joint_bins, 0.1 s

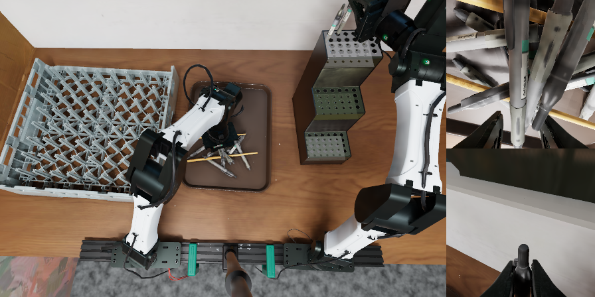R joints -11 105 113 -21 -39 -8, 536 -257 446, 87 46 -18, 47 -88 1, 11. L joints -31 125 97 -70 9 -47, 319 37 65, -20 -5 -98, 31 -95 -1, 26. Camera 24 19 906, 34 1 -94, 2 -100 -1

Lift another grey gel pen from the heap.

128 128 128 128 128 128 0 128 127 126 130 128 128 59
